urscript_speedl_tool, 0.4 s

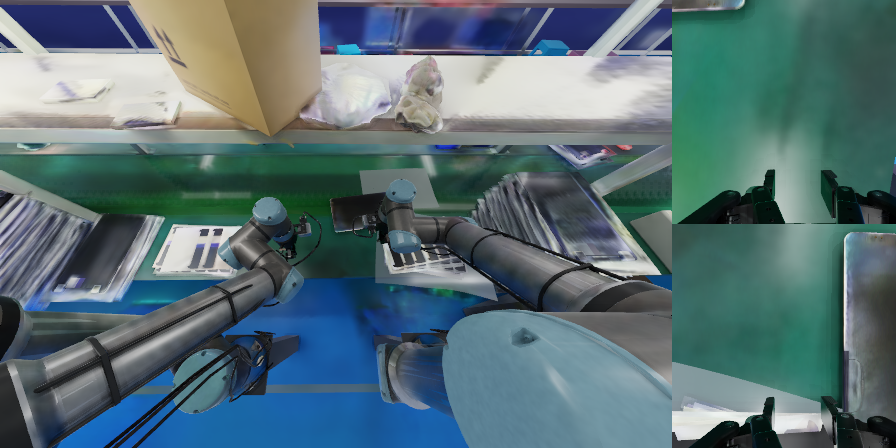R 183 717 335, 0 100 4, -17 -4 98, 45. L -168 714 274, 0 100 5, 17 5 -98, 45. Camera 767, 0 88 47, 100 -1 0

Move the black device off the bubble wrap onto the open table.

speedl(in_tool([-0.193, 0.160, 0.024, -0.06, -0.01, 0.02]), a=5) # right
rq_move(124) # right
speedl(in_tool([0.181, -0.168, 0.024, 0.06, 0.01, 0.02]), a=5) # left
rq_move(124) # left
